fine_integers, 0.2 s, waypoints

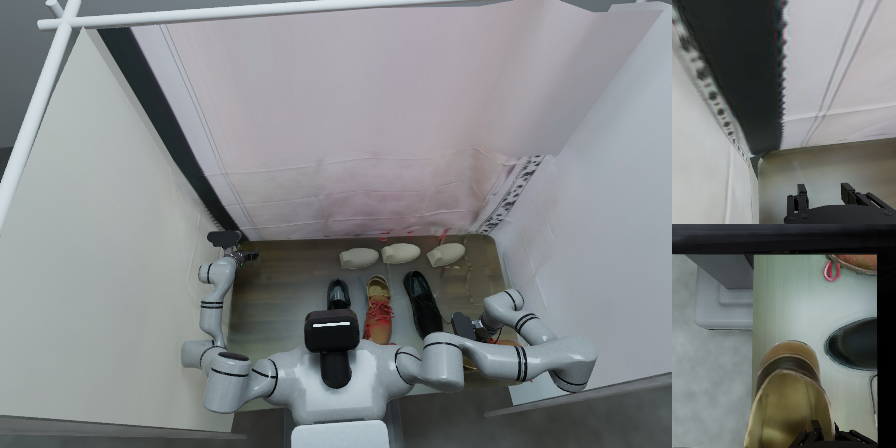R 95 -432 147, -9 -1 -100, 100 2 -9, 10. L 470 280 152, 55 -9 -83, -15 -99 1, 42. Camera -141 -5 1459, 47 -2 -88, -8 -100 -2
9545,-43239,14689,-21606,-21976,1080,965,47020,28017,15158,29527,-2177,8892,4161

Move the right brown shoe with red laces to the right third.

9774,-43135,11441,-22008,-21495,953,0,46960,27964,15115,29544,-2174,8937,4150
